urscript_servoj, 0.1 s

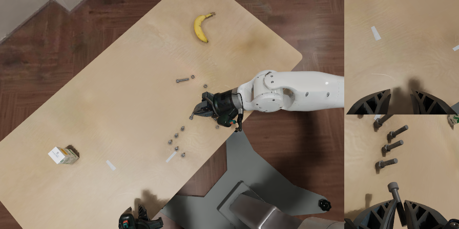R joints -46 -44 25 -93 -16 1 35, 504 -56 87, 44 58 -68, 66 30 68, 8. L joints 6 -3 15 -115 -83 41 4, 408 303 132, 46 -22 -86, -44 -90 0, 21. Camera 409 138 892, 17 -15 -97, -69 -73 -1
servoj([-0.8065, -0.7614, 0.4418, -1.6210, -0.2733, 0.0207, 0.6087]) # right
rq_move(230) # right
servoj([0.1095, -0.0517, 0.2533, -2.0116, -1.4552, 0.7085, 0.0697]) # left
rq_move(186) # left

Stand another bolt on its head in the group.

servoj([-0.7291, -0.7703, 0.3294, -1.7773, -0.5771, 0.0478, 0.6422]) # right
rq_move(251) # right
rq_move(187) # left
